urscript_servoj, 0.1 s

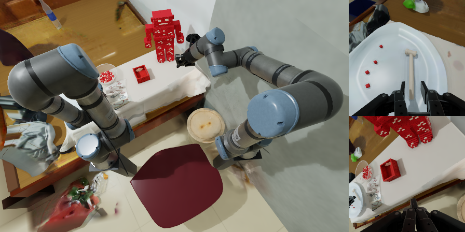R joints 103 -93 123 -143 -65 21, 437 -48 228, 26 49 -83, 1 -86 -50, 0. L joints -63 -100 -157 20 107 -24, 367 526 53, 33 49 -81, 83 -56 0, 33. Camera -237 20 1007, 42 -3 -91, -7 -100 0
servoj([1.7962, -1.6293, 2.1472, -2.4976, -1.1415, 0.3745]) # right
rq_move(255) # right
servoj([-1.0924, -1.7534, -2.7457, 0.3551, 1.8600, -0.4175]) # left
rq_move(160) # left

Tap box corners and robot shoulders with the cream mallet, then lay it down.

servoj([1.8022, -1.6125, 2.1394, -2.5090, -1.1383, 0.3795]) # right
servoj([-1.0944, -1.7882, -2.7473, 0.3920, 1.8661, -0.4217]) # left
rq_move(161) # left
